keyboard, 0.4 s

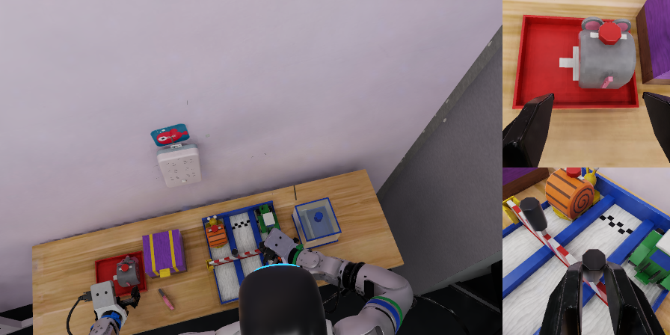R 17 1080 304, -71 57 42, 50 -1 87, 16. L -346 1098 193, -7 70 71, 97 -12 21, 70. Camera 1159, -1 90 44, 100 1 0

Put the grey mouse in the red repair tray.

R> a2 r1 s1 x16
